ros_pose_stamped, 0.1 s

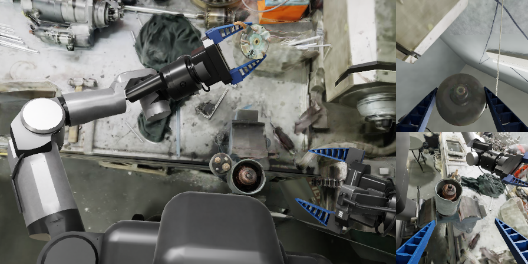R 197 -226 323, 30 73 -62, 95 -16 27, 100. L 486 -101 322, 40 -85 34, 63 52 58, 77. Camera 148 -2 983, 19 1 -98, 8 -100 0
right_pose: {position: {x: 0.1969, y: -0.2261, z: 0.3233}, orientation: {x: -0.648, y: -0.623, z: -0.401, w: 0.175}}
right_gripper: {position: 0.1003}
left_pose: {position: {x: 0.4860, y: -0.1013, z: 0.3216}, orientation: {x: 0.450, y: 0.359, z: -0.192, w: 0.795}}
left_gripper: {position: 0.0766}

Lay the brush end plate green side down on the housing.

right_gripper: {position: 0.1007}
left_pose: {position: {x: 0.4720, y: -0.1105, z: 0.3286}, orientation: {x: 0.479, y: 0.327, z: -0.176, w: 0.796}}
left_gripper: {position: 0.0361}
